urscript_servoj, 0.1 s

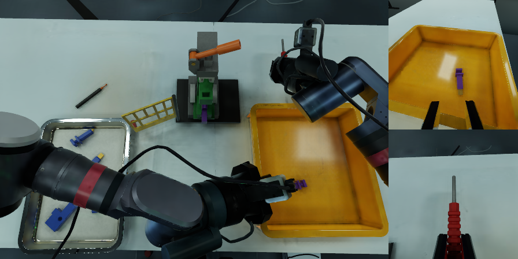R joints -37 -35 24 -87 -7 49 -46, 490 -246 82, 68 -3 -73, -4 -100 0, 16. L joints -61 30 -98 -109 -28 36 18, 156 -156 116, 22 -84 -50, -97 -26 0, 31. Camera 139 14 612, 29 0 -96, 1 -100 1
servoj([-0.6381, -0.6136, 0.4131, -1.5116, -0.1227, 0.8590, -0.8074]) # right
rq_move(171) # right
servoj([-1.0717, 0.5174, -1.7039, -1.8982, -0.4822, 0.6292, 0.3080]) # left
rq_move(89) # left

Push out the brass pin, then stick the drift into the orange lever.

servoj([-0.6383, -0.6147, 0.4153, -1.5124, -0.1231, 0.8592, -0.8054]) # right
rq_move(255) # right
servoj([-1.0654, 0.5120, -1.6962, -1.8928, -0.4834, 0.6412, 0.3049]) # left
rq_move(84) # left
